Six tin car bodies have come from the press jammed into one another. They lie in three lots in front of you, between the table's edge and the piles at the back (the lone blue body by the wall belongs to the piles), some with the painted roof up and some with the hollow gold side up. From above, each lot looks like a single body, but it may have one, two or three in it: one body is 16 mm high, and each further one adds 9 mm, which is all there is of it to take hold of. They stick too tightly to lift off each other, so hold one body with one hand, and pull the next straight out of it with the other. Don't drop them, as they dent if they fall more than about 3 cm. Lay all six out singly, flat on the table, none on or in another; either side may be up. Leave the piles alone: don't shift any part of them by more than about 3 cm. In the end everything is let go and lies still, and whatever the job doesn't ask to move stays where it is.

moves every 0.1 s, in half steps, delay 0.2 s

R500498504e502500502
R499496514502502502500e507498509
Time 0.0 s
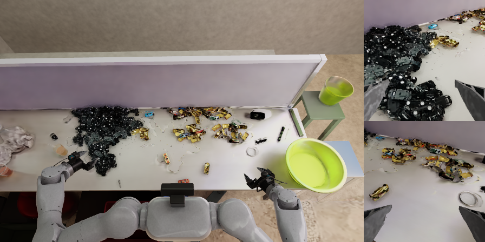C558 R594782350464556575591502542082e601716232 L372784369536559573590500456083e385722258

R500492528504504504500e517498517
R497490540502506506500e526496528
R496488554501508508500e533494539
R491488563503508510500e540494549
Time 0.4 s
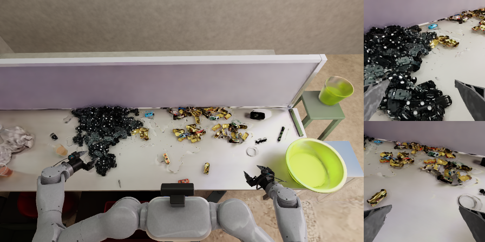C558 R594781354465554577592504540082e603716235 L372784369536559573590500456083e385722258

R488490569501508512500e543492560
R484494575497510514500e545492570
R477500580495512514500e544490578
R471506582491512513500e541490588
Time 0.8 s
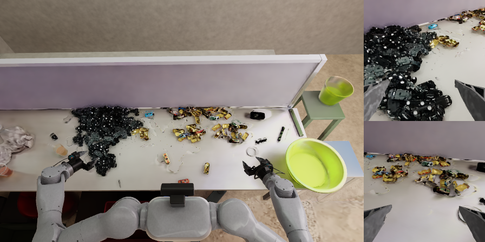C558 R593778367467550580594512532082e610714245 L372784369536559573590500456083e385722258

R464516577487512513500e538490595
R456526575483512513500e532490603
R446536568479512512500e525490608
R439544557473512510500e517490614
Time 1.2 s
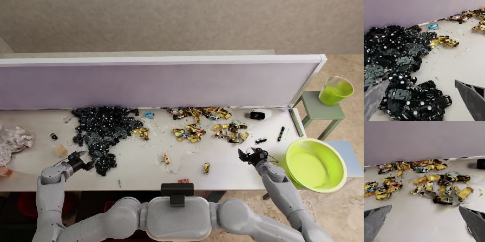C558 R589780383471552580595525518082e618712262 L372784369536559573590500456083e385722258

R432554545469510508500e509490617
R423558534468508503500e498492618
R418568515464508501500e488496617
R412570499460506499500e481494615
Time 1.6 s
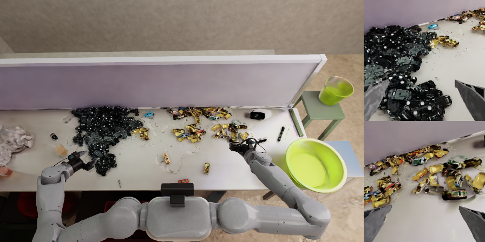C558 R578789394476566572594534501082e620710284 L372784369536559573590500456083e385722258

R416558491460504495500e471492612
R413554479460500493500e463494605
R419556461461498491500e458496597
R424550452463496489500e455498589
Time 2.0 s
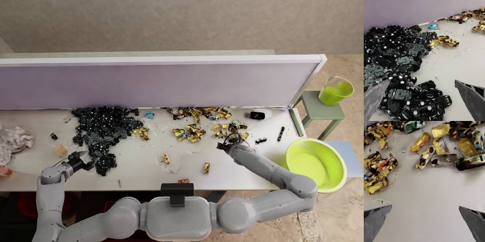C558 R563803392481584550594531484082e616709306 L372784369536559573590500456083e385722258

R432544442463496485500e451500580
R439536439465494485500e450500572
R445526441469492487500e451500562
R456520446473494486500e456500553
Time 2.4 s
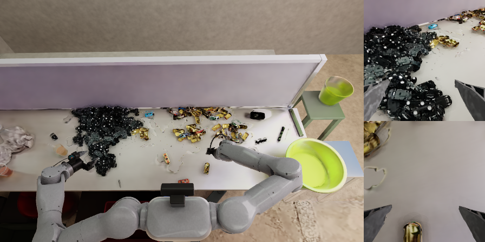C558 R549813381489596524596517477082e608709323 L372784369536559573590500456083e385722258

R466516451477494488500e458502543
R471510460483494491500e467500533
R482506470487496491500e474500524
R489502485492496495500e485500515
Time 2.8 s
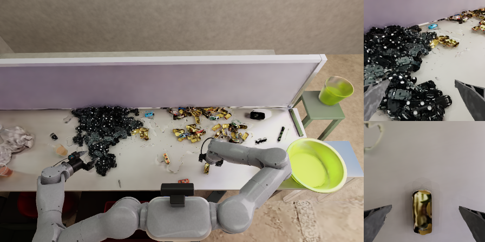C558 R541817370497600505597504478082e600709332 L372784369536559573590500456083e385722258

R496502496e494500505
hold
hold
hold
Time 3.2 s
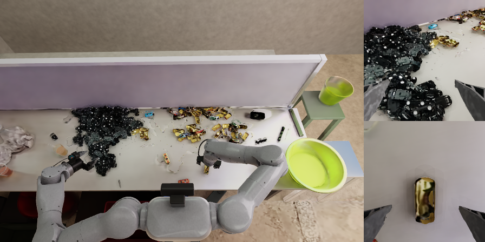C558 R539817366500600500598500480082e597709335 L372784369536559573590500456083e385722258

hold
R498510500500500500465
R498520500500498500465
R500524496500496500478
R500520494500498500495
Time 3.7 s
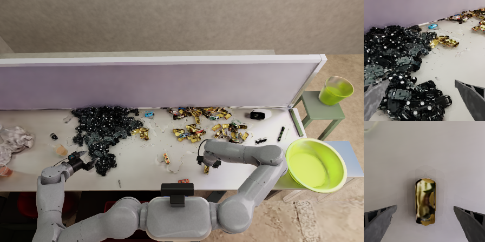C558 R539818367500600500598500480060e597709335 L372784369536559573590500456083e385722258

R500518494
R500518498e500522498
R502518498e500524498
R500512496
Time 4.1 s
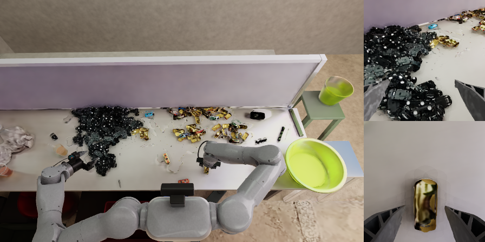C558 R539822366500600501598501482047e596711336 L372784369536559573590500456083e385722258

R502506498498500500460
R500500500500500500460
R498500500500500500468
R498500500500500500471
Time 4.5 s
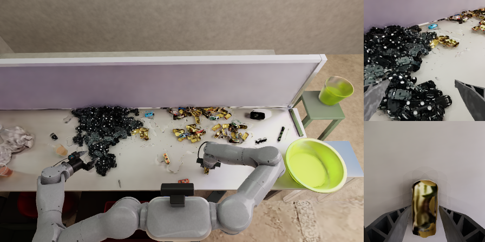C558 R539824366500600500598500482032e596714336 L372784369536559573590500456083e385722258

R498500500500500500471
R500500500500500500471
R500490500
R500482500
R500470502
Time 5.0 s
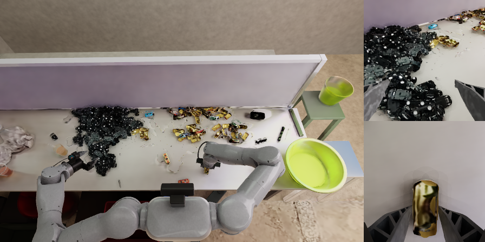C558 R539824366500600500598500482030e596713336 L372784369536559573590500456083e385722258

R502462502
R500474502
R500490502e507506493
Re504510494
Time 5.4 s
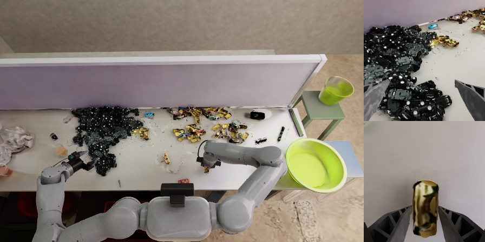C558 R539819366500600500598500482030e597711335 L372784369536559573590500456083e385722258

hold
hold
hold
hold
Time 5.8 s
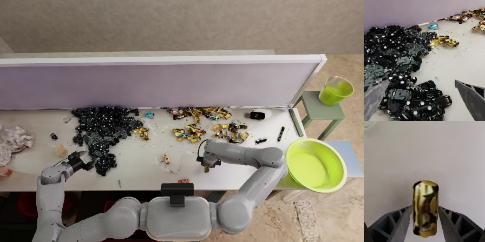C558 R539818366500600500598500482030e599712333 L372784369536559573590500456083e385722258

R494496500505494510490
R486490501510488521490
R484488497512488527490
R482486497514486529490
R484488495516486529490
R484488495514486531490
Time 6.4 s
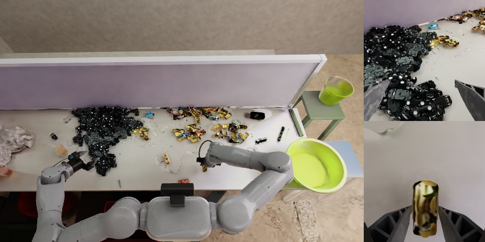C558 R535816366483598508598517492030e604712328 L372784369536559573590500456083e385722258

R485488493512486531490
R486488497514488529490
R485490493514486529490
R485490493514486529490
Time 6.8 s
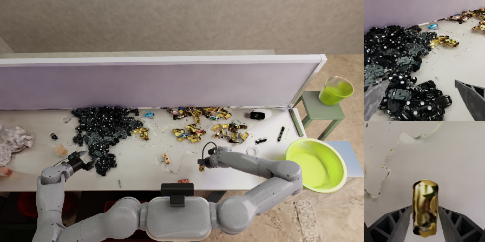C558 R530812366460590515592539507030e610712319 L372784369536559573590500456083e385722258

R486492495514486529490
R486492499514486529490
R486492499514486529490
R486492499514486529490
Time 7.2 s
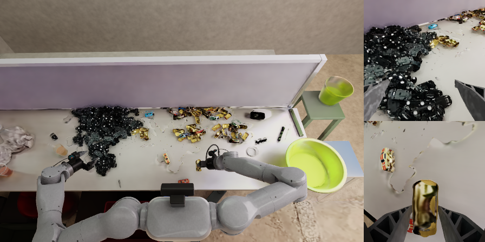C558 R525809365438577518578557524030e613714313 L372784369536559573590500456083e385722258

R486492497514486529490
R484494497514486529490
R482494495514484529490
R480494494514484529490
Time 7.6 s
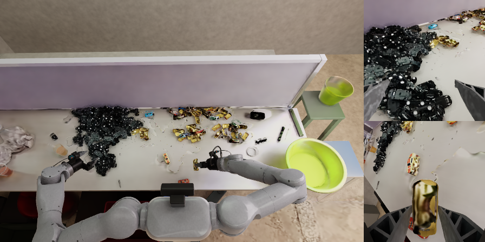C558 R521805365421558518560570539030e613716313 L372784369536559573590500456083e385722258

R480494496514484529490
R480494496514484529490
R478492498516484529490
R476492496516484529490
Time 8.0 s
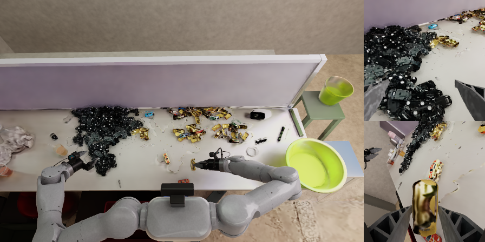C558 R517802364408536513538576553030e610721317 L372784369536559573590500456083e385722258

R476492496516482529490
R476492496514482529490
R478494498514486527490
R478496496512486525490
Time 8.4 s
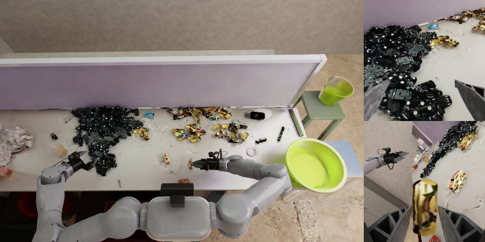C558 R513799364401513504513575565030e604729323 L372784369536559573590500456083e385722258

R486500497505492512490
R490504501
hold
hold
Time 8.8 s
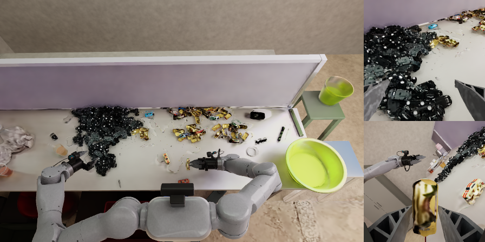C558 R510798363400500497498571570030e598736327 L372784369536559573590500456083e385722258

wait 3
L521506488498504496463
L540514475497508490463
L557518470495510486478
L564518473495512486495
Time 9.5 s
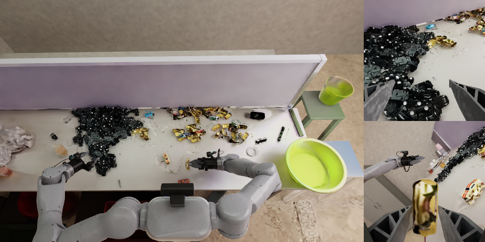C558 R510798363400500497498571570030e598736327 L375785367538559571589498454059e385722257

L566516477495512488500
L566516481495510486500
L572514482493510483500
L572516484493512485500
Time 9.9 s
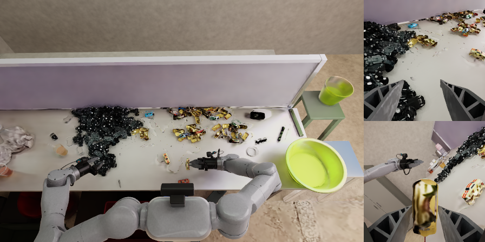C558 R510798363400500497498571570030e598736327 L387788363549556566584488447046e386722255

L573514488495512486500
L575512490495512486500
L573508492495514486500
L573508496495514486500
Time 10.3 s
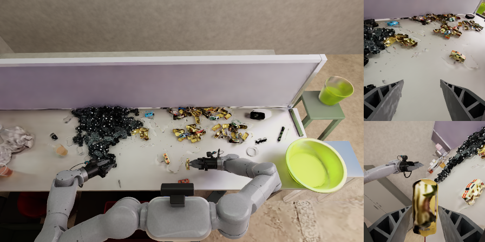C558 R510798363400500497498571570030e598736327 L402791360560553560578477442046e386723256

L574508498495512486500
L575510496495512488500
L574508498495514488500
L574508500495514486500
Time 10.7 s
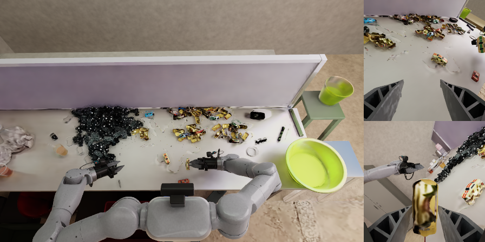C558 R510798363400500497498571570030e598736327 L417792359570548552570467437046e384722260

L572508500495512486500
L572510498493512487500
L574508500495514488500
L572506500495514488500
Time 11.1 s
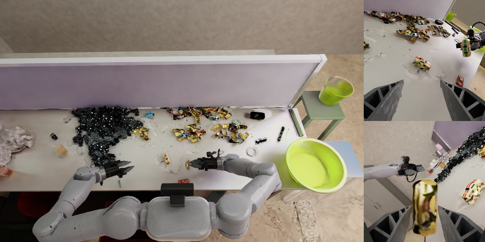C558 R510798363400500497498571570030e598736327 L432794359579542545560458433046e382721268

L572504506495514488500
L577498512497512482500
L575496516499510482500
L573498512497510484500
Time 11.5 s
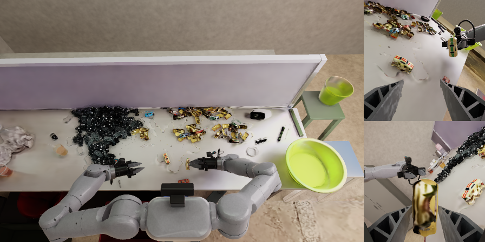C558 R510798363400500497498571570030e598736327 L446796358587537534549449429046e383727274

L575500510497510484500
L573500510497510484500
L573500510495510484500
L573502510495512486500
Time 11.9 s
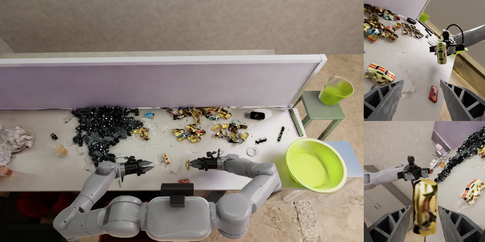C558 R510798363400500497498571570030e598736327 L461797359593527526538442428046e389742276

L573502510497512486500
L573500510497510484500
L575502510495512484500
L573502510495512486500
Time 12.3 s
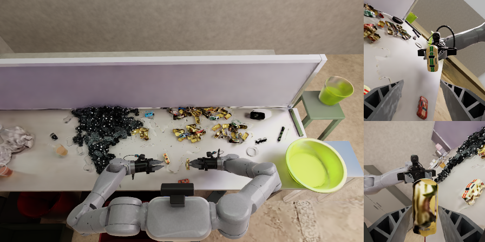C558 R510798363400500497498571570030e598736327 L476797361597518518525437427046e397753282

L573500512495510486500
L574500508495512484500
L562500507495510488500
L552500508497508490500
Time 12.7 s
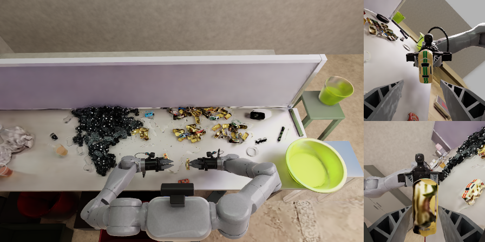C558 R510798363400500497498571570030e598736327 L491798362599508509512432428046e406762289

L544500506499508492500
L536500503498506494500
L528500502
L524502500
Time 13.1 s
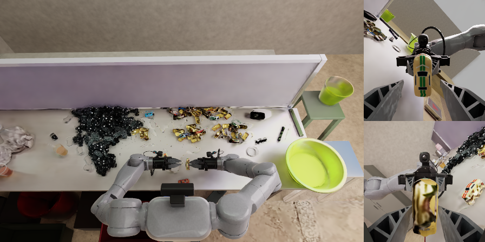C558 R510798363400500497498571570030e598736327 L501798363600501503503430429046e413766295

L522500500
L512500499
L510498499
L512500501
